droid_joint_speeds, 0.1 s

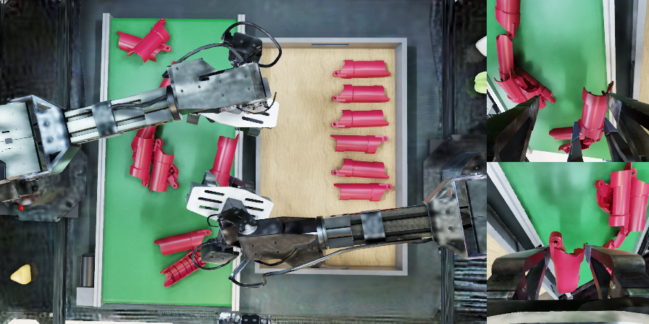R joints 10 25 -11 -30 62 -52, -1 66 125, 39 32 -87, 20 89 41, 40. L joints 16 26 -24 0 104 -67, 103 64 180, -6 27 -96, -17 -95 -26, 64. Camera 10 -1 885, 3 3 -100, 2 -100 -3

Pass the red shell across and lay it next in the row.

[0.01, -0.10, 0.14, 0.20, 0.11, 0.29, 0.99, 0.25, -0.22, 0.37, -0.01, -0.30, 0.45, 0.02]
